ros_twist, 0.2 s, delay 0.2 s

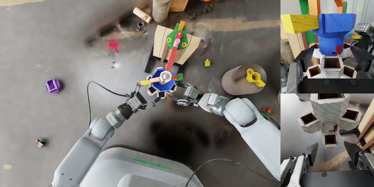R 382 -29 177, 15 77 -62, 98 -20 -2, 61. L 376 49 281, 78 -62 -3, -62 -78 -1, 78. Camera 289 69 967, 5 7 -100, 23 -97 -5

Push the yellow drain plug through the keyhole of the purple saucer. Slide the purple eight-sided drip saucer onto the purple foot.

right_twist: {linear: {x: 0.014, y: -0.027, z: 0.013}, angular: {x: -0.35, y: -0.36, z: 0.32}}
right_gripper: {position: 0.046}
left_twist: {linear: {x: -0.035, y: 0.143, z: -0.001}, angular: {x: 0.00, y: 0.21, z: 0.48}}
left_gripper: {position: 0.101}
